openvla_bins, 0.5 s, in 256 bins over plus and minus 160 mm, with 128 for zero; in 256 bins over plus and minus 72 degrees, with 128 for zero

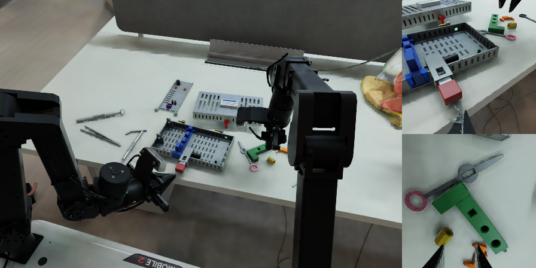R 184 23 883, -7 67 74, 18 -72 67, 27. L -76 111 835, 73 -21 65, 65 53 -55, 0. Camera 690, 0 -71 -70

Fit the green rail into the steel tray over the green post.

118 116 141 125 95 87 88 128 128 128 128 128 128 0
